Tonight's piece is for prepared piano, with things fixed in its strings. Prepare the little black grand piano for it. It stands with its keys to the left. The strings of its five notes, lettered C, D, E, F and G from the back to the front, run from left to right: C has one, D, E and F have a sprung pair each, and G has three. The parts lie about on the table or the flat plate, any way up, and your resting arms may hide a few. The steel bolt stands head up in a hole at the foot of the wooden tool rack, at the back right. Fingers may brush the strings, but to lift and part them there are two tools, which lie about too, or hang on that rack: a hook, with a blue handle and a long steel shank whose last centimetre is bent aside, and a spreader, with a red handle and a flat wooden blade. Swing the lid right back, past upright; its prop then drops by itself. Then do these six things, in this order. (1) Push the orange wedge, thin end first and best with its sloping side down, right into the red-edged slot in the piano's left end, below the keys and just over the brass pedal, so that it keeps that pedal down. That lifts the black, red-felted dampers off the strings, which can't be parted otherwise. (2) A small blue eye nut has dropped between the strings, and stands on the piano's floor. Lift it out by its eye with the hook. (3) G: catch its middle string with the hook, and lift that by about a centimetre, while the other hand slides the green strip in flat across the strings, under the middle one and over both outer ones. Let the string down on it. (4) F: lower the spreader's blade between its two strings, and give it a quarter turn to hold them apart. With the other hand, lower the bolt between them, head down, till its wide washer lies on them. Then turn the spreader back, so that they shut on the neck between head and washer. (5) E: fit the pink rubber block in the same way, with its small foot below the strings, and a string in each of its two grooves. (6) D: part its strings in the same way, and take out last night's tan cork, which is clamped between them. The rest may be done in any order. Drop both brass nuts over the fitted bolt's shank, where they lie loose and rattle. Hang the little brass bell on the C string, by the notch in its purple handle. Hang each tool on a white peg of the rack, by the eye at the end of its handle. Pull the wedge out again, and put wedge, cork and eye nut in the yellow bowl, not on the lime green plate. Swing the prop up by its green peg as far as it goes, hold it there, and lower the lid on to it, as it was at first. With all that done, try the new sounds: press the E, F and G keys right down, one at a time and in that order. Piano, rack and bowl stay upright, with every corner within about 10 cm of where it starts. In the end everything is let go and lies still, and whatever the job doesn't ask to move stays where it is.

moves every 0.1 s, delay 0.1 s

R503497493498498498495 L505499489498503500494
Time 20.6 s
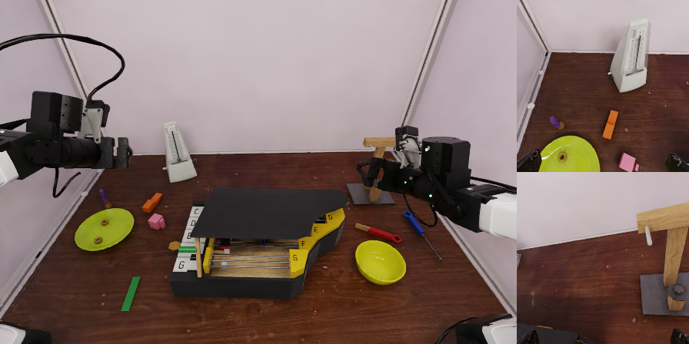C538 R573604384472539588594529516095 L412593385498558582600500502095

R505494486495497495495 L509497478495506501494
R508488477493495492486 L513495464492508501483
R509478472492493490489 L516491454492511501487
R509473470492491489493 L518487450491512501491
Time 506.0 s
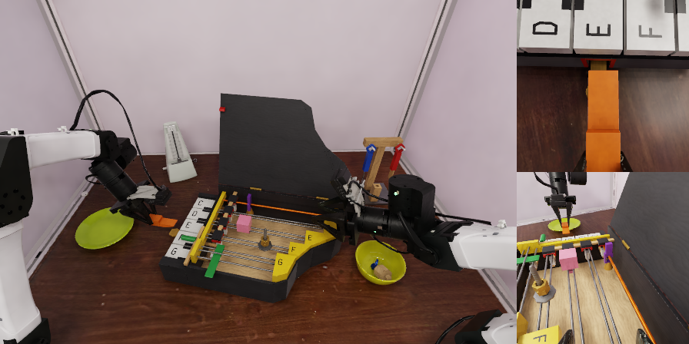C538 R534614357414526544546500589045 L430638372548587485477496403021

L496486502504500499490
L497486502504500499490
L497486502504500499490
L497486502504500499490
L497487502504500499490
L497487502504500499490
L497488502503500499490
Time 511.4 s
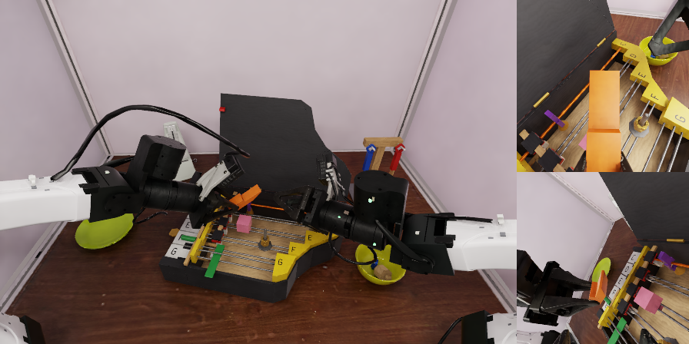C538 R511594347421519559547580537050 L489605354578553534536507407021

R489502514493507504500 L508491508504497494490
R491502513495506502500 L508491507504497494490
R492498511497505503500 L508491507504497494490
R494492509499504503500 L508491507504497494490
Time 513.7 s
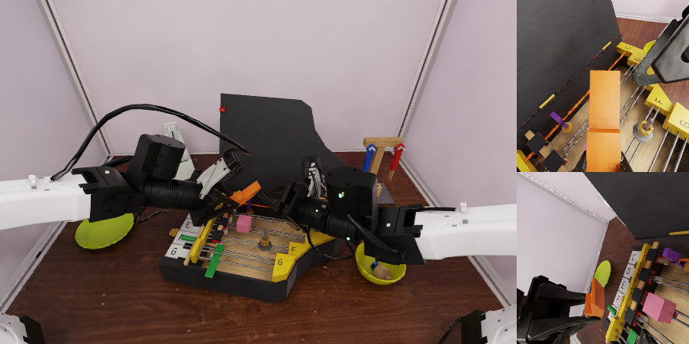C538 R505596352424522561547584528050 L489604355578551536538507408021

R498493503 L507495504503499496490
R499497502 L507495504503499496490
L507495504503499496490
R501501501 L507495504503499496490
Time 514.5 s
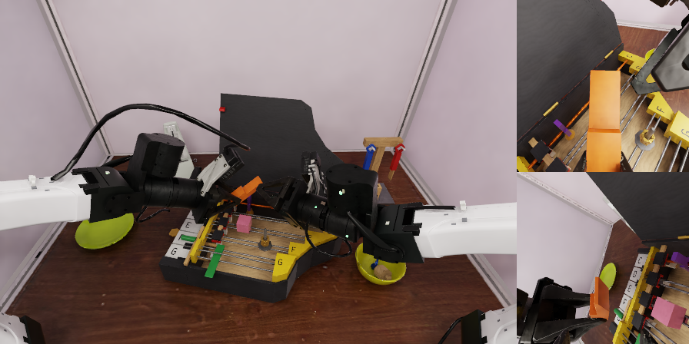C538 R504595353424520561545585528050 L490601356579547538539508408021

R501501501 L502505500
R501501501 L502505500
R501502501 L502505499
L502505499
L502505499
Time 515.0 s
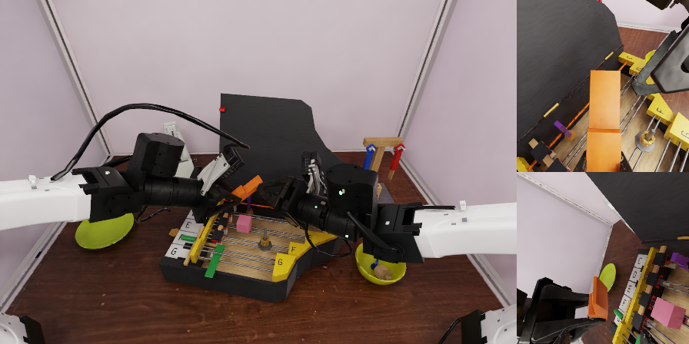C538 R504595353424520562545585528050 L490601356580547538539508408021

L502505499
L502505499
L501505500
L501505500
L500504500
L500502501
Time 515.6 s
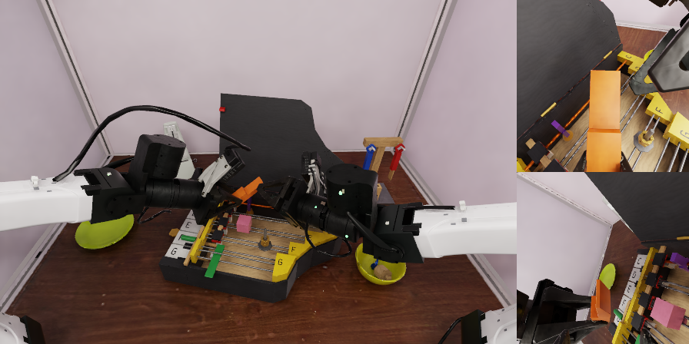C538 R504595353424520562545585528050 L491602355580547538539508408021

hold
hold
hold
hold
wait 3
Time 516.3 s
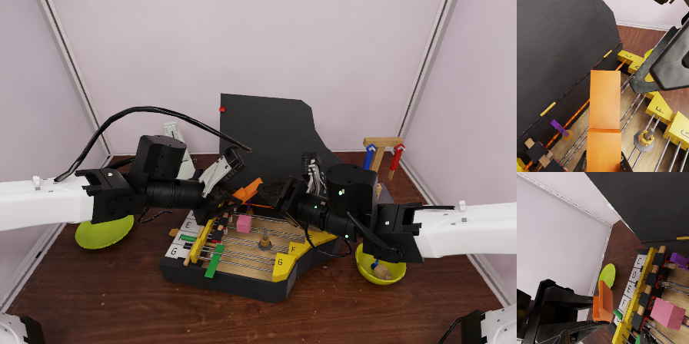C538 R504595353424520562545584528050 L491602356579547538539508408021

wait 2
R498501502
R495502504
R490503509500501501500
R487500511
R488495510502501503500
R489491509502501504500
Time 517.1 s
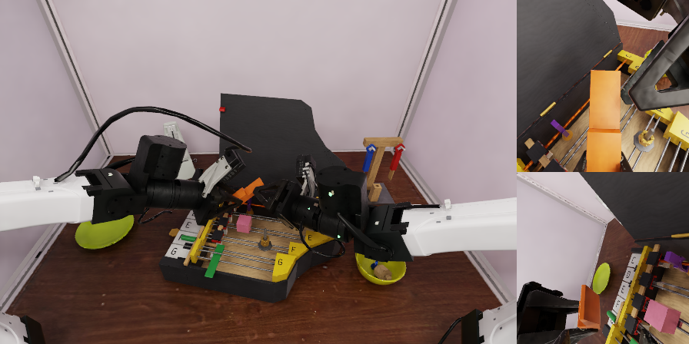C538 R501599355425523562548584526050 L491602356579547538539508408021

R490489508502501505500
R490489508502501505500
R491490508502501505500
R493491506502501504500
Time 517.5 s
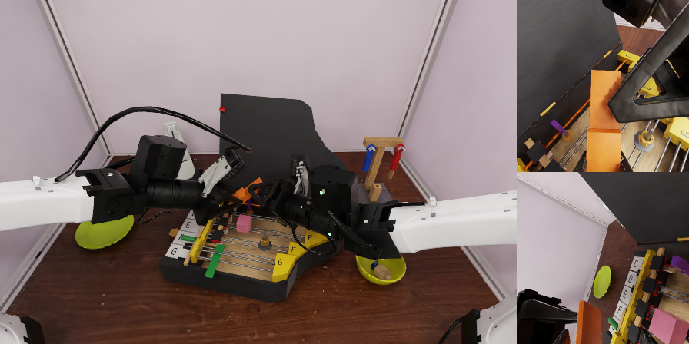C538 R499600357425522563547584526050 L491602356579547538539508408021

R493490506502500504500
R493490506502500504500
R493490505502500504500
R494491503501500503500
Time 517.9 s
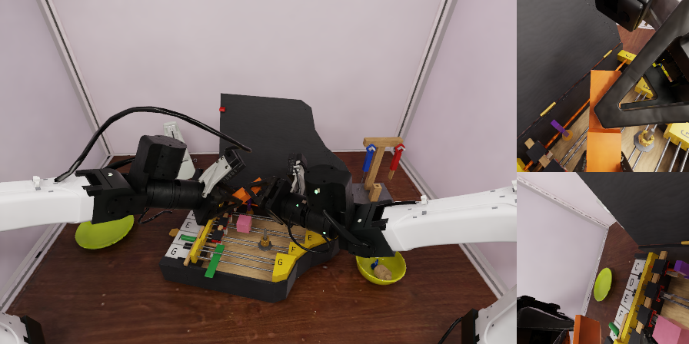C538 R497600359426521564547584526050 L491602356579547538539508408021

R496490501501500503500
R497489500501500503500
R497491500501500503500
R498492500
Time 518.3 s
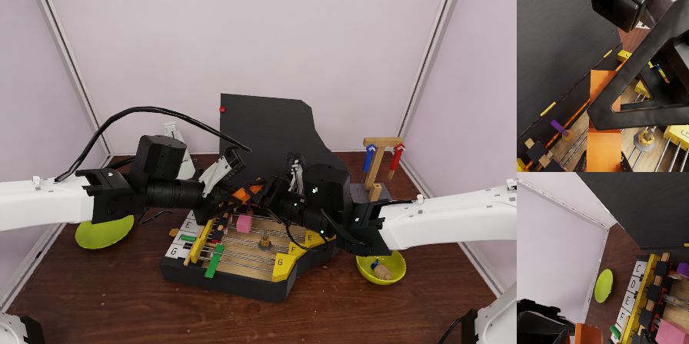C538 R497599360426520564546585526050 L491602356579547538539508408021

R497491500
R497492500
R498492500
R498492500
R497492500
R498492500
R498492500
R498492500
R498492500
R497492500
R498492500
R498493500
R498496499
R499496499
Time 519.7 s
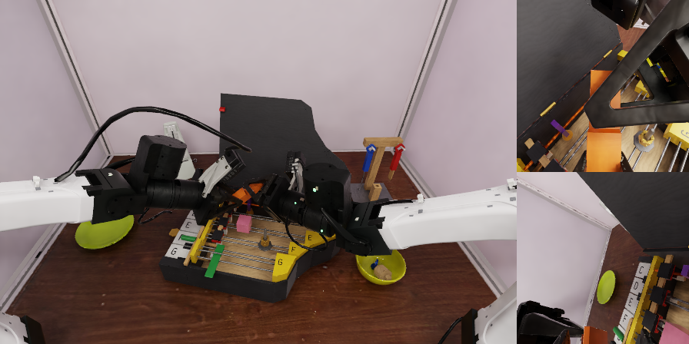C538 R497598360426519564544585527050 L491602356579547538539508408021

R499496499
R499496499
R499496499
R499497499
R499497499
R499497499
R499497499
R499497499
R499497499
R499497499
R499498499
R499498500
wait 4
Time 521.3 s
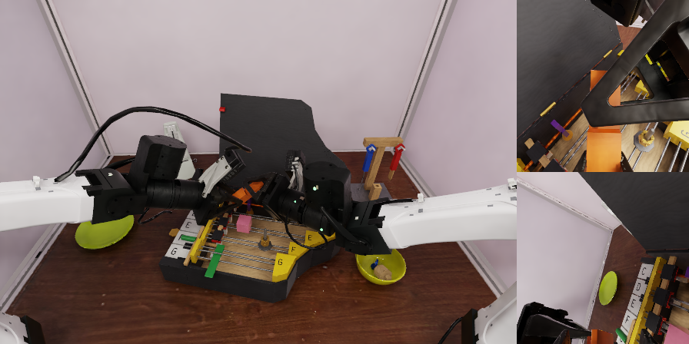C538 R497597360425518564544586527050 L491602356579547538539508408021

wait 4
R500500500500500500460
R500501500500500500460
R500501500500500500463
R500501500500500500488
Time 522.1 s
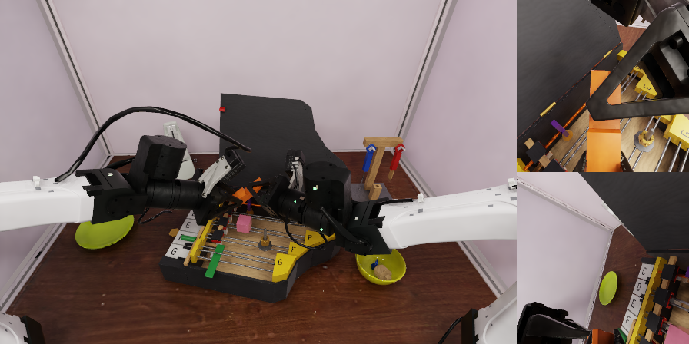C538 R497597360425518564544585527012 L491602356579547538539508408021

R500501500500500500489
R500501500500500500489
R500501500500500500489
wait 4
L500499500500500500520
L500499500500500500520
L500499500500500500519
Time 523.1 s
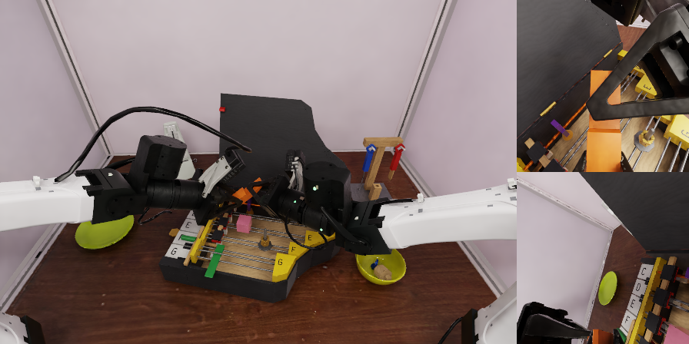C538 R497597360425518564544585527011 L491602356579547538539508408039

hold
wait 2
R501502499 L494496497
R501502499 L487492495
L475486489
